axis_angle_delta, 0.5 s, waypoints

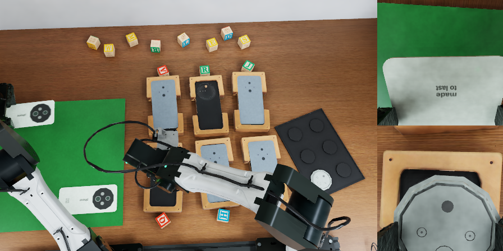R 252 79 79, 44 7 -90, -1 -100 -8, 52. L 394 519 86, -1 -1 -100, 100 9 -1, 73. Camera 17 32 916, 36 -2 -93, -4 -100 0

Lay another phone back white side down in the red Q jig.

right position: 0.3 1.6 -1.8; rotation: -0.66 -0.22 -0.71 3.4; gripper: 4.1
left position: 0.0 0.0 0.2; rotation: 0.17 -0.97 -0.15 0.6; gripper: 6.3
